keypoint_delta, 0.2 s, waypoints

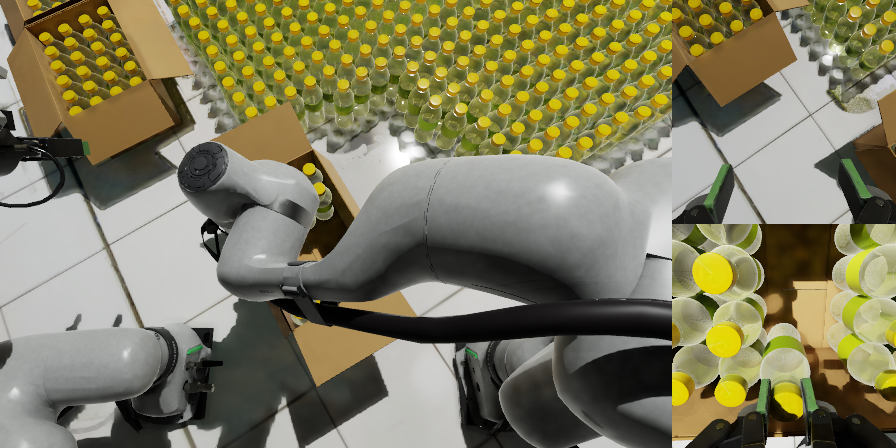R -173 731 188, 1 100 -1, 50 -1 -86, 30. L -488 527 295, 0 88 48, 100 0 0, 91. Camera 929, -4 96 28, 100 4 0

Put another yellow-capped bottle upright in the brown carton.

R492519498514499477483500528
